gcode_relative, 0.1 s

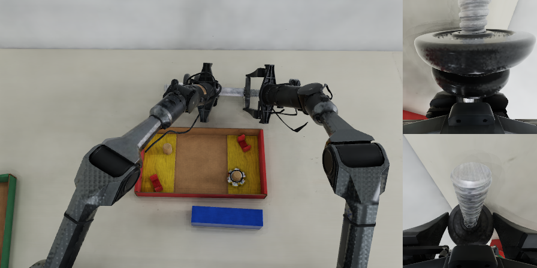R 549 -146 46, 47 58 -66, -83 4 -55, 93. L 552 -41 48, 56 -39 -73, 79 -3 62, 24. Camera 11 0 909, 42 0 -91, 2 -100 1

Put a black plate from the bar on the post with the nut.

T1 G91 G1 X-0.1 Y-2.0 Z0.0 A0.0 B0.0 C0.0 S52.6
T2 G91 G1 X0.0 Y0.0 Z0.0 A0.0 B0.0 C0.0 S0.0
